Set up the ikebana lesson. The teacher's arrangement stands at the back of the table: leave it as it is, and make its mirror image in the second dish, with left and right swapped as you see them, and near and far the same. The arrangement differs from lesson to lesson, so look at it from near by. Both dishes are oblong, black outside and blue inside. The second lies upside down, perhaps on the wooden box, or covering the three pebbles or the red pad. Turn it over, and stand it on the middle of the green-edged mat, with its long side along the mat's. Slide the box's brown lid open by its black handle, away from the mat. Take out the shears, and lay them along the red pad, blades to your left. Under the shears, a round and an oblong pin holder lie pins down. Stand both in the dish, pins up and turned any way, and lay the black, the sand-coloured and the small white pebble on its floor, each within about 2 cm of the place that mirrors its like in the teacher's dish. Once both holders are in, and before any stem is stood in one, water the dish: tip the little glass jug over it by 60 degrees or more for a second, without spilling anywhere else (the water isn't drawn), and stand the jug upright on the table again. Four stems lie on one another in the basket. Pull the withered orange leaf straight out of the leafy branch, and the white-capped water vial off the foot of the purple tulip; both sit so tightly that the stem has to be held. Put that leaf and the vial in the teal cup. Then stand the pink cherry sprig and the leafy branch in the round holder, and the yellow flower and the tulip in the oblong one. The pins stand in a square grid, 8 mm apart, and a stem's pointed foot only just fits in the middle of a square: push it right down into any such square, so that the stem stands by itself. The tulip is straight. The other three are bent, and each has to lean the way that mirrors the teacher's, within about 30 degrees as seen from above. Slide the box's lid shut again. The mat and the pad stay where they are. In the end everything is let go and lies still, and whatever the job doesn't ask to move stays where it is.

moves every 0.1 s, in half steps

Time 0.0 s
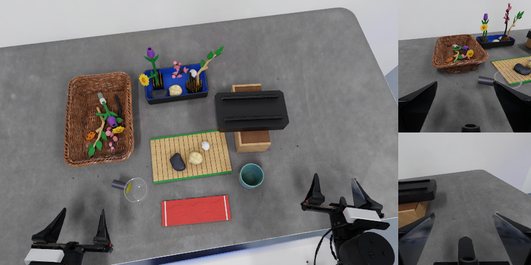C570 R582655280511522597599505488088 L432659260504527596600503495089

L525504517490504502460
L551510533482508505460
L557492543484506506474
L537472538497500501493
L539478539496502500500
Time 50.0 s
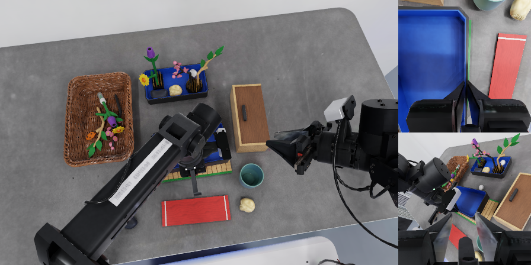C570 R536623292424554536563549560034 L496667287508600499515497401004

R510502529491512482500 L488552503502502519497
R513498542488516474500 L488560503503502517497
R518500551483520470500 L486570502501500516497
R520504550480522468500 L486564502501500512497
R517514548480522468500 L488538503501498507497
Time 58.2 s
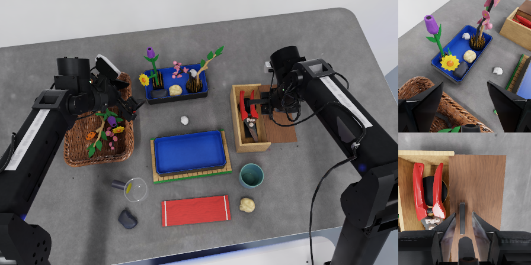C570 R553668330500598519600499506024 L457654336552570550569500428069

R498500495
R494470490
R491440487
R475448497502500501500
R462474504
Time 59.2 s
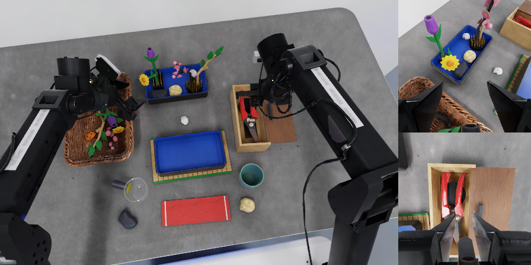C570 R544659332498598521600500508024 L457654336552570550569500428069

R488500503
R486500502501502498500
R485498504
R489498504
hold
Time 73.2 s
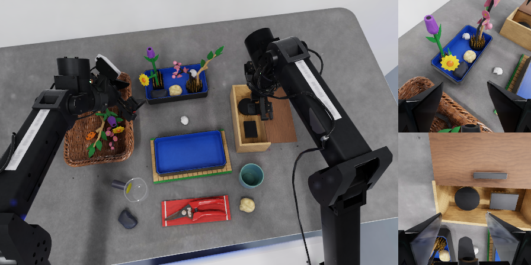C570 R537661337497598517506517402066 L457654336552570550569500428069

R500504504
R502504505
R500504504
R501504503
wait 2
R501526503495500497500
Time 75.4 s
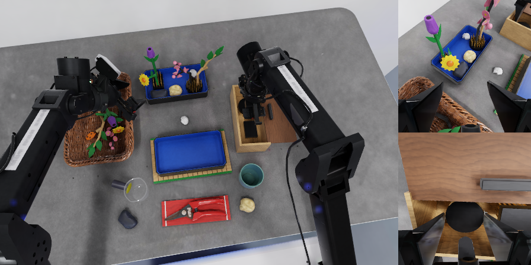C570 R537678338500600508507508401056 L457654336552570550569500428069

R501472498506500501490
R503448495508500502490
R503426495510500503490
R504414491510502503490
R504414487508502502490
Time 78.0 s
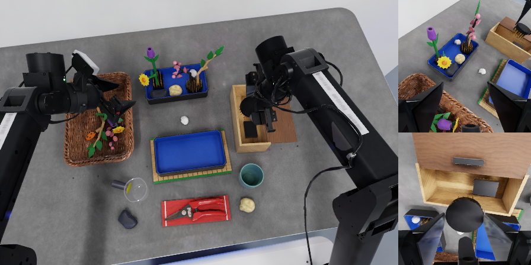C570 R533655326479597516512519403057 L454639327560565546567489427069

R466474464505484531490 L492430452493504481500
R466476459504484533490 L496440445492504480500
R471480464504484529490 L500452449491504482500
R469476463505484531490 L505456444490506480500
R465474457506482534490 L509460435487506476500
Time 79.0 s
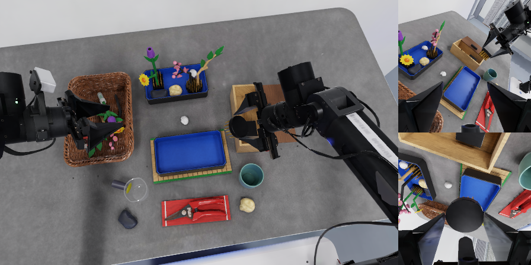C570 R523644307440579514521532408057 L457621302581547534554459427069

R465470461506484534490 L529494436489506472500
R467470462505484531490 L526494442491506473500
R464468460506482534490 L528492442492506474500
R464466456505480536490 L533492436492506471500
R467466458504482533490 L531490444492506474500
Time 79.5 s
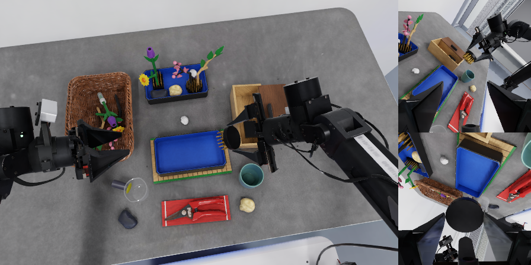C570 R517640298424565510523540411057 L464621287591532527541442429069

R466464459506482534490 L537488447494506475500
R465464457506482534490 L545492444492504474500
R465462457506482534490 L544490450493504477500
R468460456505482536490 L548488456493504477500
R470460457505480536490 L552490456493504477500
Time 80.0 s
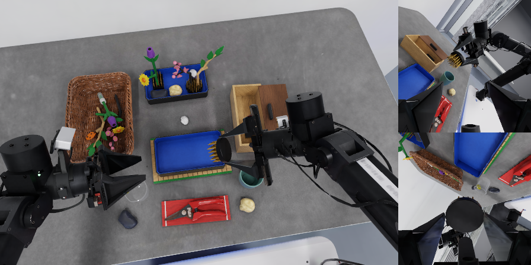C570 R512634289413548505522548415057 L475621275596516522527431433069

R471460455503480535490 L557488456493504477500
R469460454505480536490 L558484459495504478500
R470458452506480534490 L560486463494502480500
R472458453506480534490 L560486463493500479500
R483466467503484526490 L535486479496498485500
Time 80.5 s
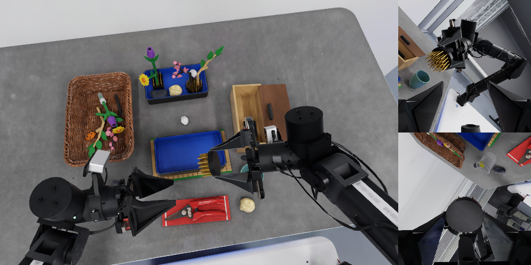C570 R506629280405530497520555419057 L489620264599501516511423437069

R482466464505482527490 L511486496502496492500
R479464456506482529490 L498492504
R477460451505480531490
R487466467505484522490
R491472473505486518490
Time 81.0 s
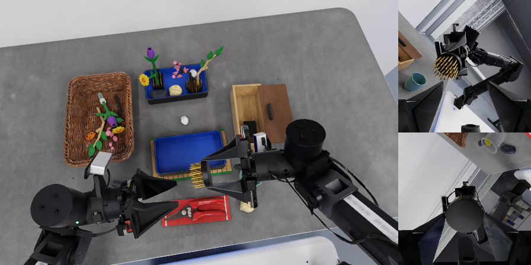C570 R502624274402515491516559421057 L490619264599499517510423437069

R492478471505486518490
R491478469505486518490
R493478472506488516490
R494480475505488513490
R495482478506488512490
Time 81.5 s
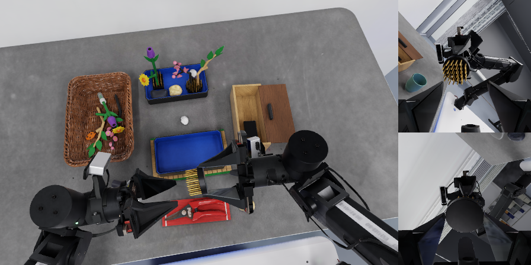C570 R500621270401506487514561422057 L490619264598499518511424436069

R495486478506488512490
R495488478506490512490
R498490481505492509490
R500492487505494504490
R502496492504494502490
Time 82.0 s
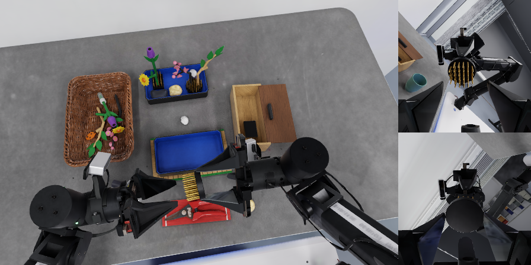C570 R499619268401501484513563423057 L490619264598499518511424436069

R502498492504494502490
R502496492505496503490
R501496494505496503490
R503496495504496502490
R502498496
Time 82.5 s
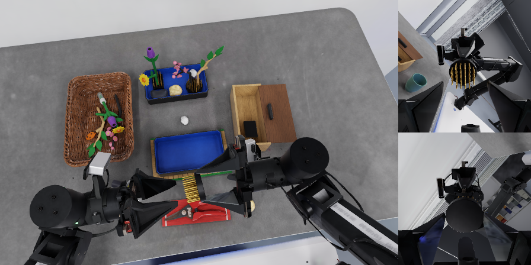C570 R499619267402501482515563424057 L490619264598499518511424436069

hold
hold
hold
L520502505
L535502510498498499500
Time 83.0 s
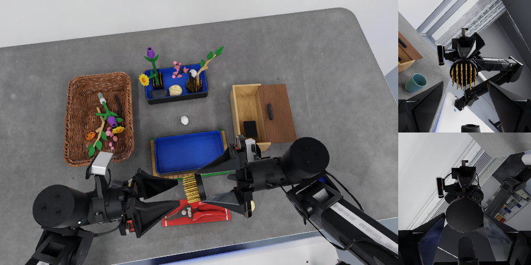C570 R500619267402501482515564424057 L492620264598499518511423437069

L537500511
L522498509
L519496507
L520496505
L520496505
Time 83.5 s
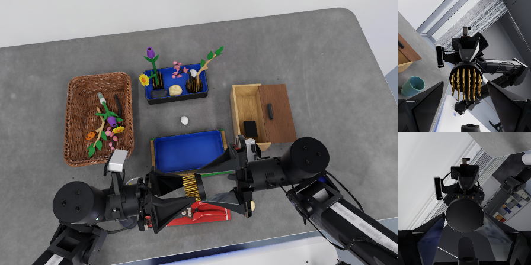C570 R500619267402501482515564424057 L498620266598499519511423437069

L518496504
L514496502
L513496502
L514496502
L513496504
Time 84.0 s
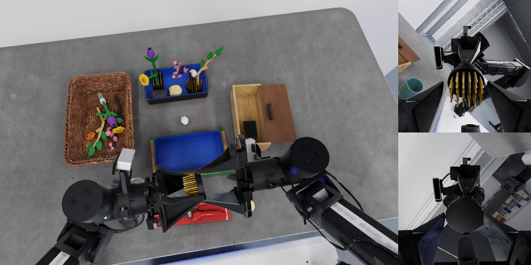C570 R500619267402501482515564424057 L501620266598499519512423437069

L510498503
L504496502
L502496501501500498460
L502498501501500498460
L502498501501500498460
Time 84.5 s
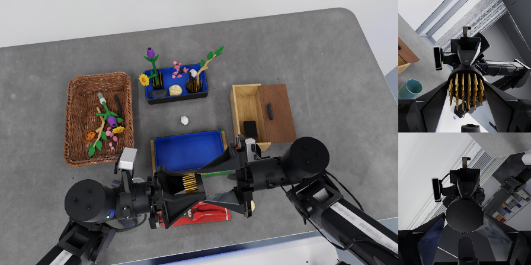C570 R500619267402501482515564424057 L502620267598499519511423437056

L502498501500500500460
L500498500500500500460
hold
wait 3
R499500497500500500514
R499500497500500500512
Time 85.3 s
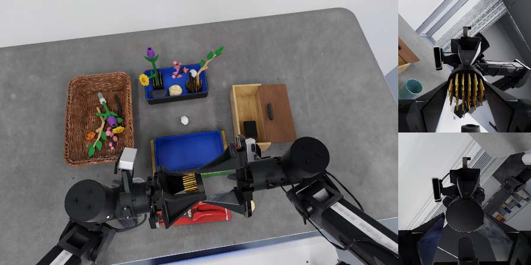C570 R500619267402501482515565425062 L502620267598499519512423437056

R500500500500500500510
R501506503 L500494500
R501508503 L500494500
R501506503 L500494500
R500506500 L500494500
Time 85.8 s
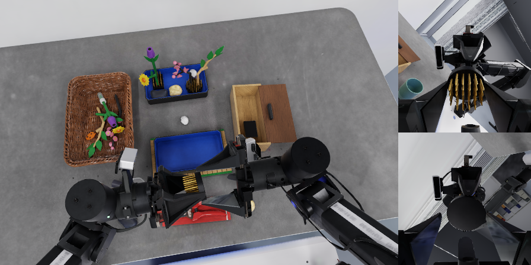C570 R500619267402501482514565425067 L502620267598499519512423437056

hold
R522502504501500503500
R543502507504500506500
R550498506511500519500 L495518511497500516490
R547494503517498528500 L488536521491498531490
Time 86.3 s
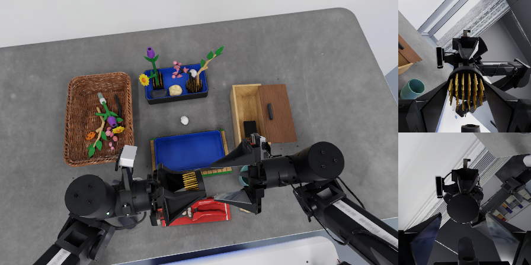C570 R507620269402495483509568427067 L501620268598504520516424437056

R537502516506510514496 L482554524487496540490
R529510527492522498500 L481562522487498545490
R522528542477530487500 L481562522487498545490
R519540547474536485500 L480562519487498545490
R519542547475536483500 L479560516485500544490
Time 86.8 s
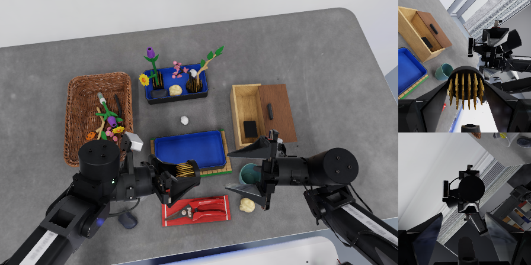C570 R513624276400497502497560420064 L497632276590538521544428446056

R521540548475534483500 L479558516486500542490
R522540546476532480500 L480558515486500542490
R520536545479530479500 L480556515486500542490
R521536544481528475500 L479554512486500542490
R522538542482526473500 L479552512486500542490
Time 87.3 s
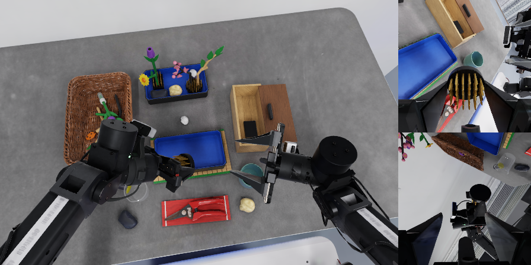C570 R518633287404516525485547413064 L492644282571568519568444453056

R523536540481524471500 L479552512484500541490
R521536539483522467500 L479552512484500541490
R522536537483520465500 L477554511484500543490
R523540535482520463500 L475552510484498543490
R524538534482516463500 L475552510482498542490
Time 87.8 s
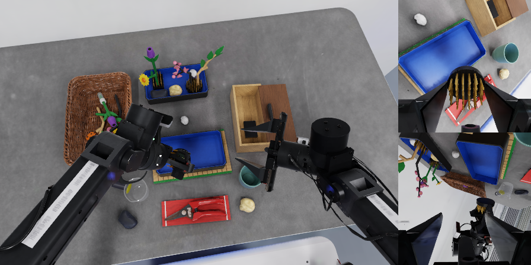C570 R522639295416541535482539410064 L489654288546587514583463457056

R522538533483514461500 L473552509482498542490
R523536531483512461500 L472552507481498544490
R524536529482510460500 L471552506481496544490
R525534527482508460500 L471552506482496542490
R523536527482506460500 L471552504482496542490
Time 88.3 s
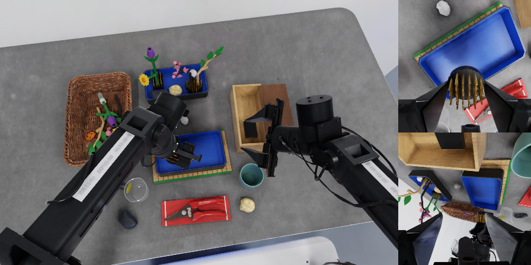C570 R527647304438571533485531406064 L484666295513599507592491461056

R524536525482502458500 L475560497484496532490
R524534523482500458500 L479568488488498521490
R525534521481498457500 L487570485490498511490
R525534521480496459500 L492570489493500505490
R518524509486496473500 L493546488494500504490
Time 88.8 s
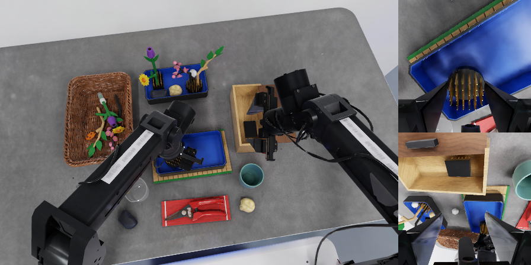C570 R531653311461589522495521402064 L482680296503600503593498462056

R519522507487496472500 L493520488494500504490
R521522517483494465500 L491506487494500504490
R524528518481494462500 L492506485494498504490
R526528510482494464500 L492506485493498505490
R522522506483496470500 L491506487493500505490
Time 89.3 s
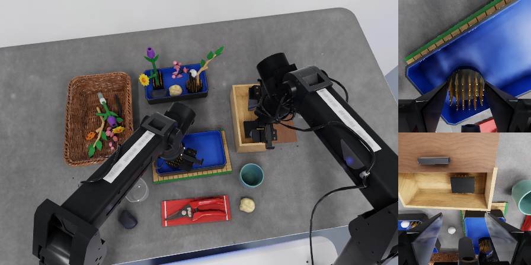C570 R534658316482598510503511401064 L482681296503600503593499462056

R515516501490498480500 L491506487494500504490
R514514498491498482500 L494506488494500504490
R513512504491498482500 L495506491
R515514505491498482500 L496504494
R517514502490496480500 L497504496
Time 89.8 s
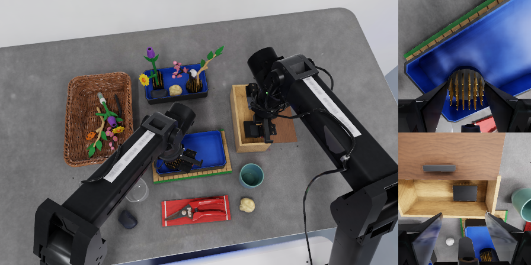C570 R536660319492600505506505400064 L481681295501600501593499462056

R514514502490496480500 L499504497
R512512499492498485500 L499504497
R512508494494500490500 L499504497
R510504494496500494500 L499502497
R509504495496500494500
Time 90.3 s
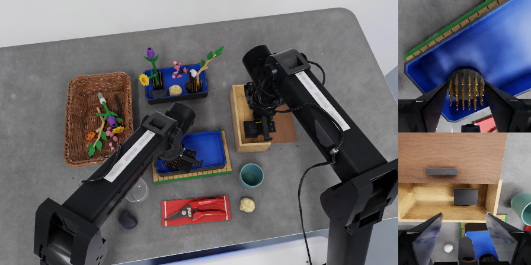C570 R536661320498600502507502400064 L481681295501600501593499462056

R509506495496500494500
R509506495496500494500
R506504496
R504502497
hold
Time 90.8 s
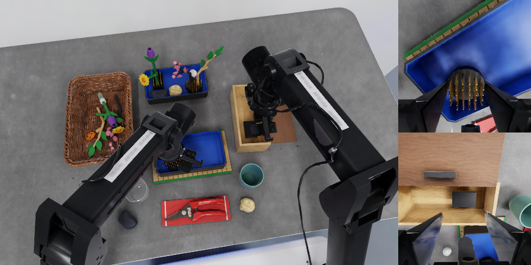C570 R538662319500600500507500400064 L481681295501600501593499462056

hold
hold
R500524500 L498502499500500500514
R499548502 L500502500500500500508
R498556504 L502500501501500498506
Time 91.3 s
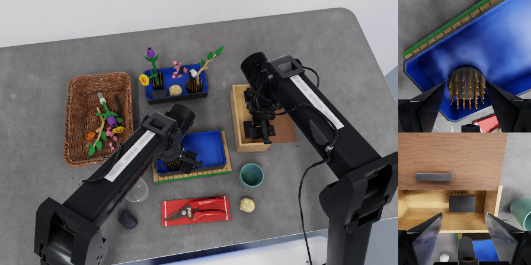C570 R538667318501600499507499400064 L481681294501600500593499463064

R497550507 L503498504
R497544507 L503480504
R497540505 L502462501
R498530504 L503444504
R498524504 L503434504
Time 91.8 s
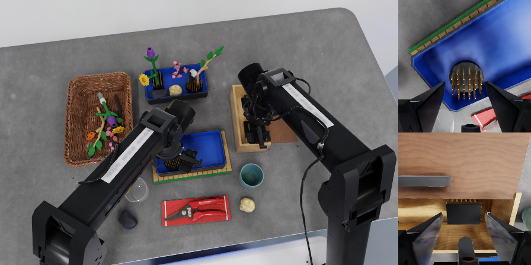C570 R538677319501600500507500400064 L481676294500600499593499462064

R499512502 L503454504
R499506502 L501476503
R499502502502498501460 L503490504
R500502500502498501460 L504490506
R500502500500500500460 L504490506
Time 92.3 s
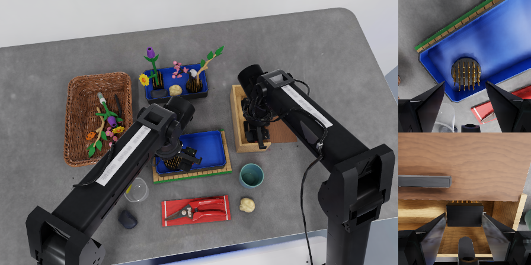C570 R538678319501600500508500400052 L480673293500600499593499462064

R500502500500500500460 L504490506
R500502500500500500460 L504492506
R500488500 L504492506
R500476500 L501496503
R501454498
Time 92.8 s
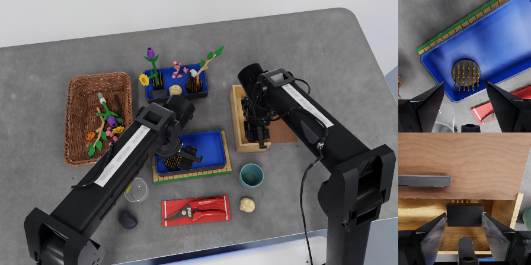C570 R538676319501600500508500400052 L481671294501600500593499462064

R500444500
R501446498
R502454496
R502460496
R501464498
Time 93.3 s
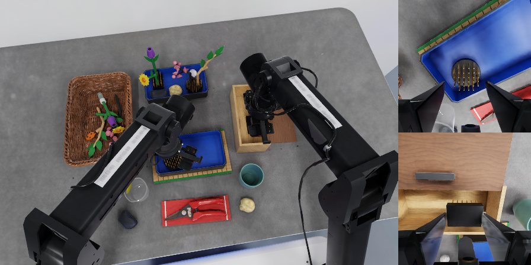C570 R538667319501600500508500400052 L481671294501600500593499462064

R500468500
R501472498
R501474498
R501476498
R500476500
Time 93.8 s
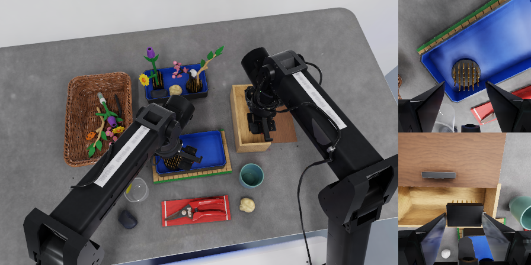C570 R538663319501600500508500400052 L481672294501600500593499463064

R500480500
R500488500
R500492500
R500494500
R500494500
R500494500
R500494500
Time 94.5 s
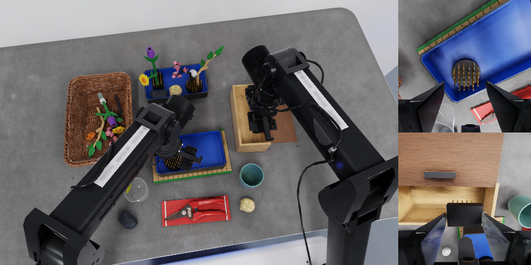C570 R538661319501600500508500400052 L481672294501600500593499463064

R500494500
R498496499
hold
R491490491504498511490 L494472495503500495488
R485482481507496519490 L486444489503500488488
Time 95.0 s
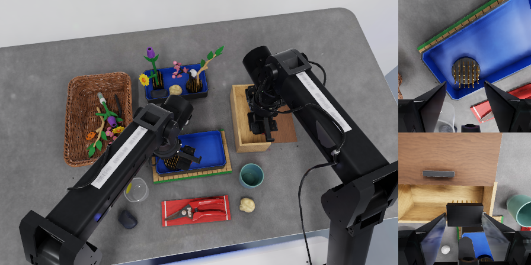C570 R537660317498600501509501400052 L480669294503600501593497463056

R476480477509494527490 L482424487505500485493
R480488486506494520490 L488450488503502490500
R481488489506494520490 L488456483501504489500
R479488483508494524490 L485446481502504487500
R475480479508492529490 L480426481505502485500
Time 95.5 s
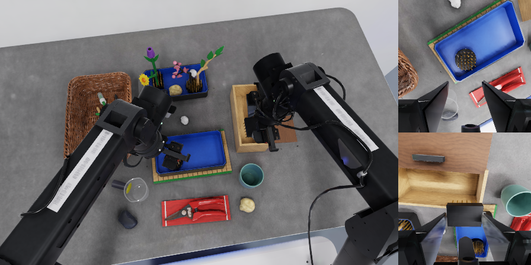C570 R534656312482598506512508401052 L476654291514599505592489463053

R478484490507494521490 L488450488503502490500
R478486490507494523490 L491452487501504489500
R476484482508494526490 L488442483502504486500
R470478479509492531490 L482426482506502483500
R467472477512492535490 L485424480508504479500
